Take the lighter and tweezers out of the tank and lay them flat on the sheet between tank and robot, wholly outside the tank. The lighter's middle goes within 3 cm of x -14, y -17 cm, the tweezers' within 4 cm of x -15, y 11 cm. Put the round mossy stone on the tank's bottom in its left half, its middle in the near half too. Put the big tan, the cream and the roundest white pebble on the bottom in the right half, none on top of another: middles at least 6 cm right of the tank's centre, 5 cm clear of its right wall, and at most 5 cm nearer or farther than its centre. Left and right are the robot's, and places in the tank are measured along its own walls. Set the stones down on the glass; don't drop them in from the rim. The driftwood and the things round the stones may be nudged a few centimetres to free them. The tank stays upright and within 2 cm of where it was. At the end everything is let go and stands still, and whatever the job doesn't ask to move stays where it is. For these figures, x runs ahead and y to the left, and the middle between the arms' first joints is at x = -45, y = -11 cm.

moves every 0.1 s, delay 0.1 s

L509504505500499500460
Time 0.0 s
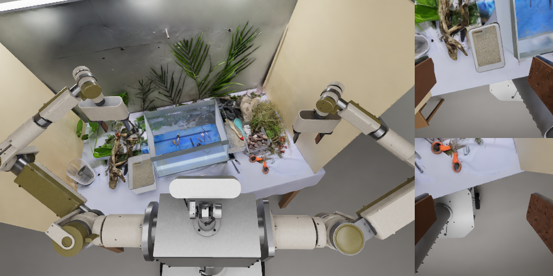C559 R599732384500600497600500496084 L404717392502600501600498501085

L516507513501497500460
L530514521500496500462
L539519526500495501477
L545523529500494501491
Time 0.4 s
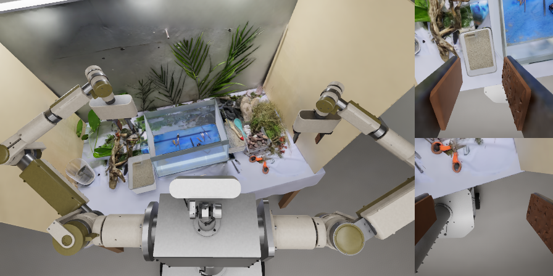C559 R599732384500600497600500496084 L416723399502600501600498507030

L547524530500494500500
L548524530500495500500
L548523530500494501500
L548523531500494501500
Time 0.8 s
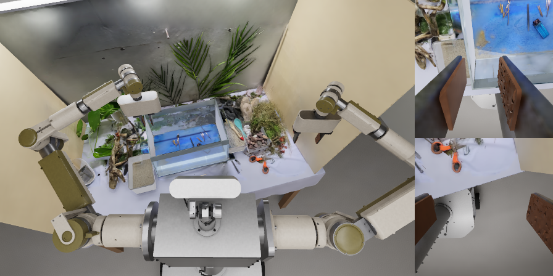C559 R599732384500600497600500496084 L436733411502600500598499517028

L548524531500494501500
L547526529500494501500
L547528529500494500500
L542536526500493500500
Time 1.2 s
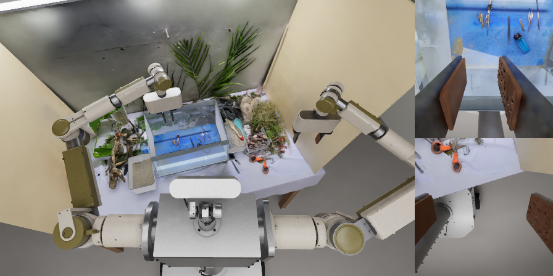C559 R599732384500600497600500496084 L456744423501600500596499527028

L538542523500493501500
L529549518500496501500
L523554515
L513558510
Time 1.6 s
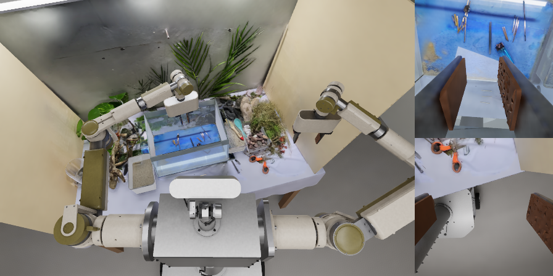C559 R599732384500600497600500496084 L470764430500600499594500534028

L506560505
L500561503
L498562502
L498560501
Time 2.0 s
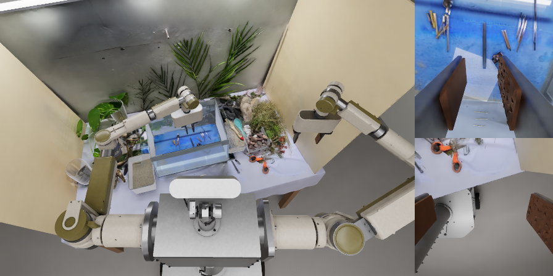C559 R599732384500600497600500496084 L472790431501600500594500534028

L498558501
L498545501
L497533502
L498516503
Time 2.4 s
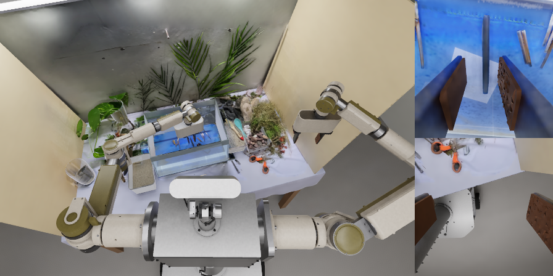C559 R599732384500600497600500496084 L472810431501600499594500534028

L497504503
L497499503
L497498503
L498499503
L498499504
L498499503
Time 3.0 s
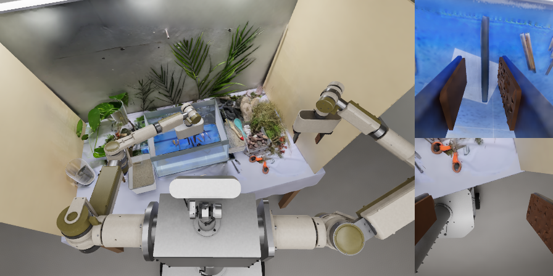C559 R599732384500600497600500496084 L472811431500600499594500534028

hold
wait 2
L501507500
L503513500
L503515500
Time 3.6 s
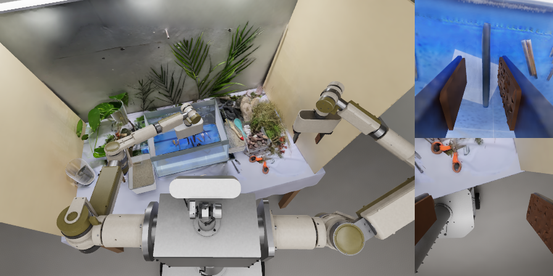C559 R599732384500600497600500496084 L472813432500600500594500534028

L502514500
L500508499
L500502499
hold
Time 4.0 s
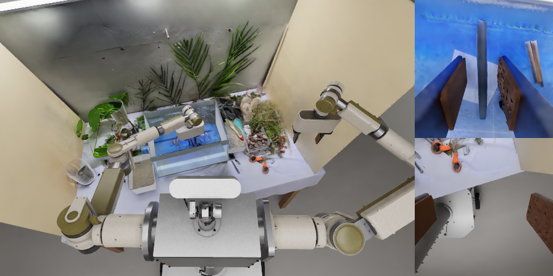C559 R599732384500600497600500496084 L472816432500600500594500533027

hold
hold
L500501500499499499473
L500501500499499499473
L500500500500500500492
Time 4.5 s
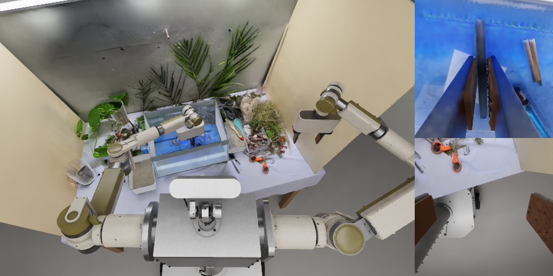C559 R599732384500600497600500496084 L473816431501600499594499534008

L500500500500500500493
L500501501500500500493
hold
hold
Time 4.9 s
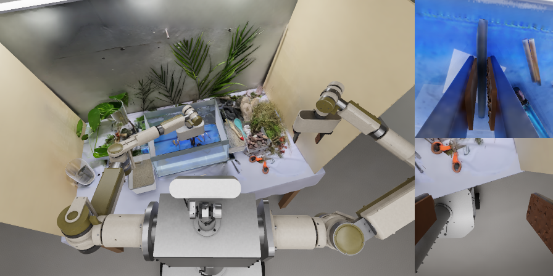C559 R599732384500600497600500496084 L473816432501600500594500534008

hold
L500488500
L500477500
L500460501
L499448501
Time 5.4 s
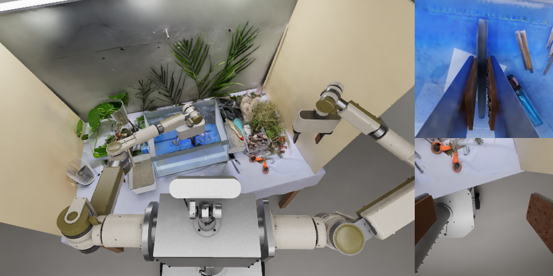C559 R599732384500600497600500496084 L473808431501600499594500534008

L500441502
L500438502
L500437502
L499437502
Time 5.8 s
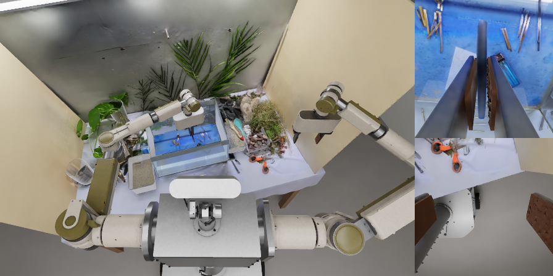C559 R599732384500600497600500496084 L473782431500600499594500533008

L498438497
L498438493
L493446479499501501493
L488453465498502503493
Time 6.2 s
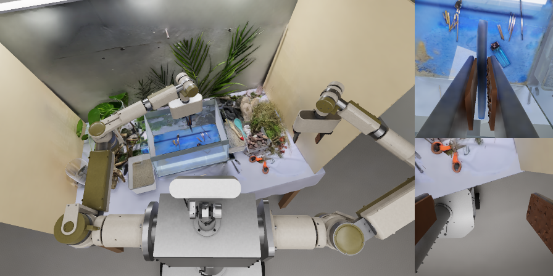C559 R599732384500600497600500496084 L471758426500600498594501533008

L484470453496503505493
L482484447495503506493
L481493443495503506493
L481497443495503505493
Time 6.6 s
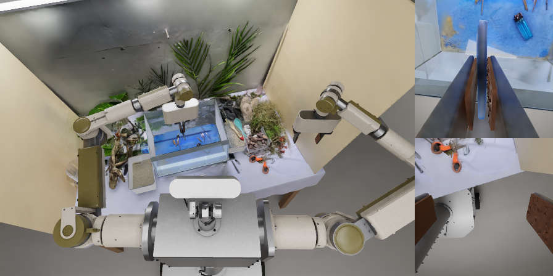C559 R599732384500600497600500496084 L464749404491599491595511528008

L481498442495503505493
L481498442495503505493
L481506443495504506493
L480513445494504507493
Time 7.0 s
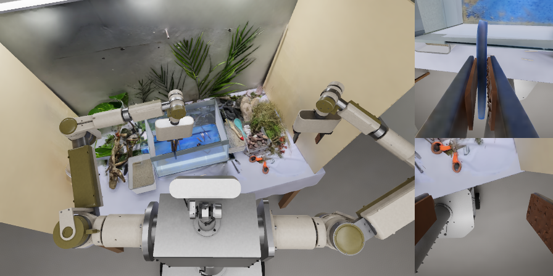C559 R599732384500600497600500496084 L455749380482597485595521523008

L483530456497502503493
L485545468
L487555481502501499493
L491560491502501498493
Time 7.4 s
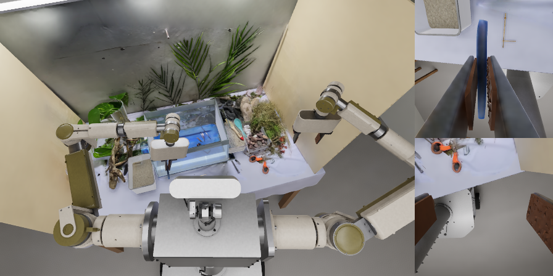C559 R599732384500600497600500496084 L449766366479597485595523520008

L493562495502500498493
L493562496502500498493
L493562496502500496493
L493563496502500495493
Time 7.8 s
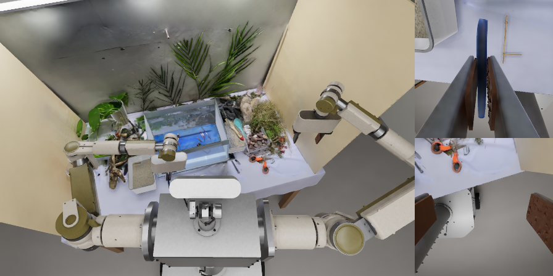C559 R599732384500600497600500496084 L446792365484598489596518521008

L493558497502499494493
L494554498503499493493
L494540499502500495493
L495527498501500497494
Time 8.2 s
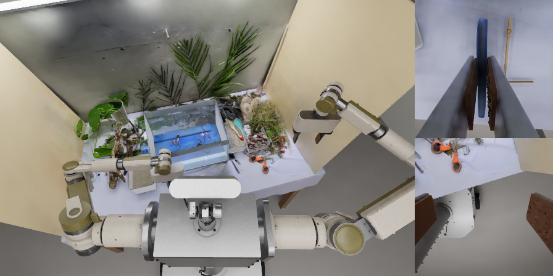C559 R599732384500600497600500496084 L444814364493599492597508522008

L497512499
L498503498
L500500500
hold
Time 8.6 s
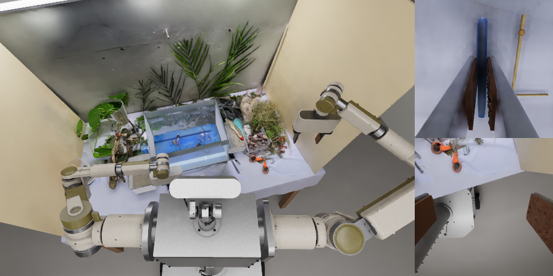C559 R599732384500600497600500496084 L444817365495600493597507522008

hold
L500500500500500500515
L500500500500500500516
L500500500500500500507
hold
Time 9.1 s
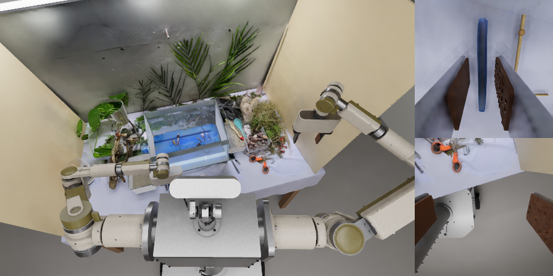C559 R599732384500600497600500496084 L444817365495600493597507522022

hold
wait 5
L502489500499500502518
L503478499498500504518
L506462501497500506505
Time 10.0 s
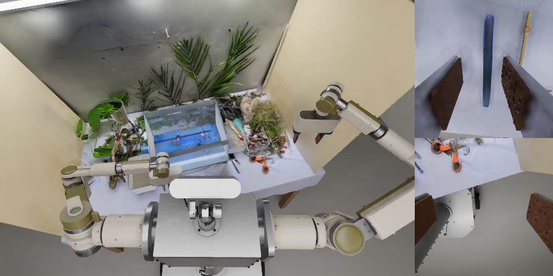C559 R599732384500600497600500496084 L443813364491599491597510522040

L508450501496500507500
L509442503497502505500
L509439503497504504500
L508439505498505503500
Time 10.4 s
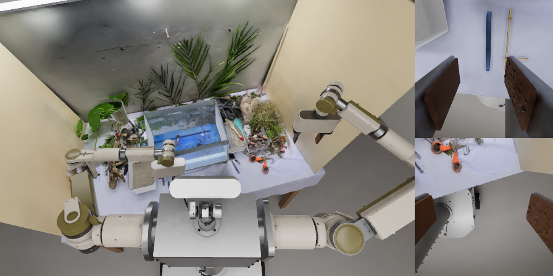C559 R599732384500600497600500496084 L446790364483597485596520519040

L507439506498505501500
L505439507497505501500
L504439508497505501500
L497443516497508501500
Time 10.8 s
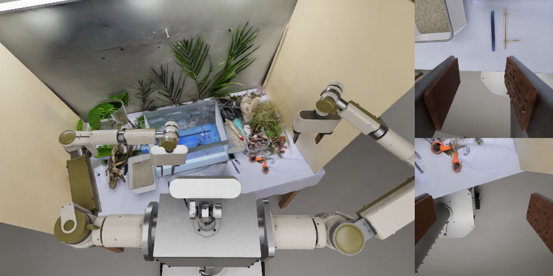C559 R599732384500600497600500496084 L448764366480596482597522511040

L490448524497511501500
L482463531497521499500
L476476535496531498500
L470488539496533498500
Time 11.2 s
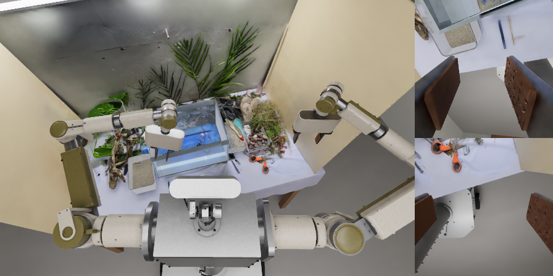C559 R599732384500600497600500496084 L442748378474595484595521476040

L465494544496532498500
L462498546495532498500
L462500546495532498500
L461500547496531498500
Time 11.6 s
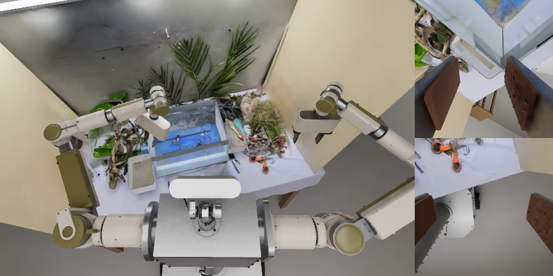C559 R599732384500600497600500496084 L427746398471595492571515431040

L461499546496531498500
L461499546496531498500
L461500546496531498500
L461501546495532498500
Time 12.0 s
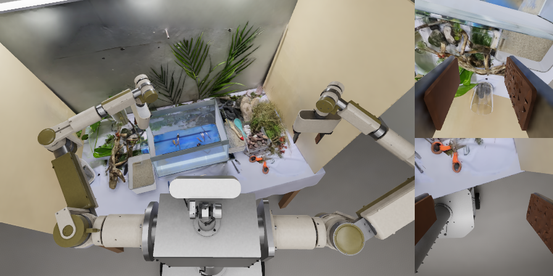C559 R599732384500600497600500496084 L411746419472596500529508405040

L461502545495532497500
L463508542496532497500
L465514538496532498500
L467526532497522499500
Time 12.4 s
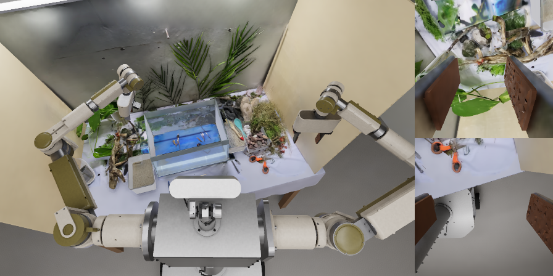C559 R599732384500600497600500496084 L397749437477597506478501403040

L469536529498512499500
L474547521498506500500
L479554515
L483558509
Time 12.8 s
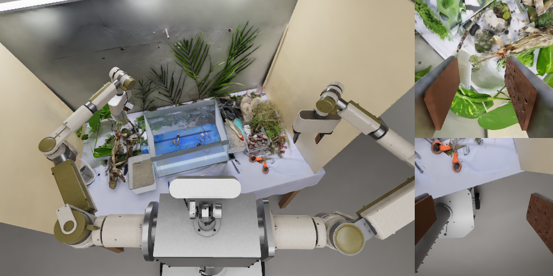C559 R599732384500600497600500496084 L385767448479597507468499405040

L484559506
L486558505
L486556505
L490544503
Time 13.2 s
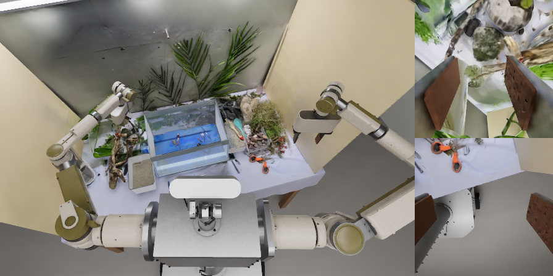C559 R599732384500600497600500496084 L379791451479597507468500405040

L492532502
L496516501
L499505500
hold
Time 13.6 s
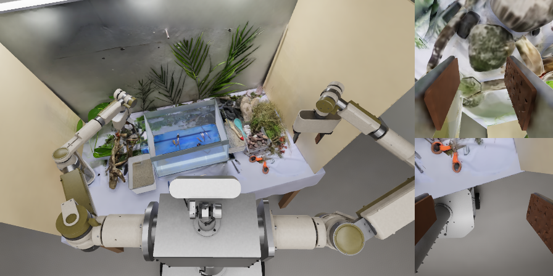C559 R599732384500600497600500496084 L377799452479597506469499405040

hold
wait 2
L499509501
L498518502
L496520496
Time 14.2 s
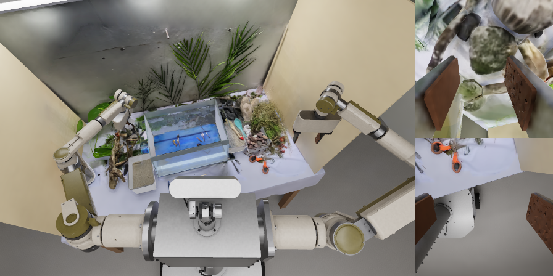C559 R599732384500600497600500496084 L377803452479597506468499405040

L494518491
L496510493
L498503498
hold
